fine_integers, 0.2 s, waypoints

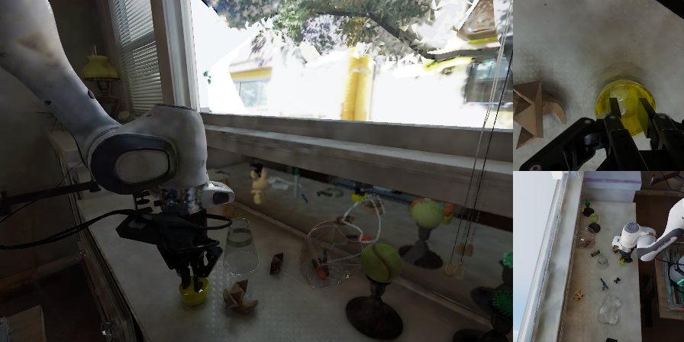R 383 -37 41, 0 1 -100, -51 86 1, 23. Camera 208 -444 396, 63 72 -28, 75 -66 -2
38319,-3722,4076,8266,-30295,-91,2338

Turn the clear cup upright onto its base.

38291,-3721,4932,8257,-30265,-100,2337
